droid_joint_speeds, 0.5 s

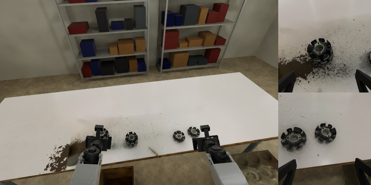R joints 6 -9 0 97 0 -40 -1, 596 -294 168, 78 -10 -62, 0 -99 17, 89. L joints -6 9 1 -98 0 39 0, 602 303 187, 80 10 -59, 0 -99 -16, 89. Torso joints -65. Base. Camera 157 55 912, 76 2 -65, 0 -100 -3

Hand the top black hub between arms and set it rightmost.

[0.00, 0.00, 0.00, 0.00, 0.00, 0.00, 0.00, 0.01, 0.00, 0.00, 0.00, 0.00, 0.00, 0.00, 0.00, 0.01, 0.000, 0.051, 0.001, 0.000]
